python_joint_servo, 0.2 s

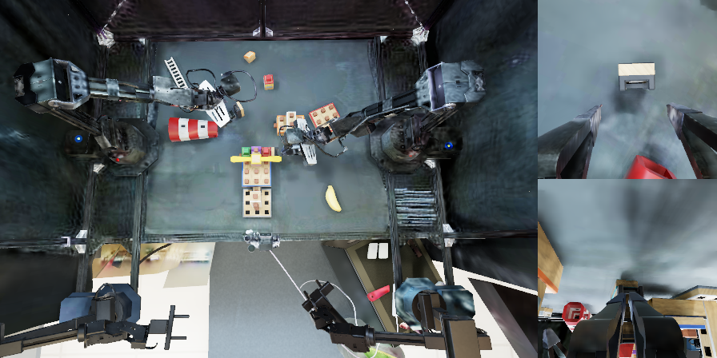R joints 0 3 51 -39 -12 31, -30 -65 44, -13 70 -70, -98 -19 -1, 2. L joints 13 -4 42 21 25 -35, 114 118 74, 25 -42 -87, -86 -50 -1, 54. Camera -310 -5 1035, 19 -1 -98, -1 -100 1
right.servo_j([-0.009, 0.049, 0.884, -0.689, -0.216, 0.536])
right.gripper.move(0.002)
left.servo_j([0.230, -0.077, 0.740, 0.370, 0.444, -0.612])
left.gripper.move(0.054)

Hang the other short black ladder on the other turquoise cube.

left.servo_j([0.227, -0.068, 0.749, 0.380, 0.420, -0.624])
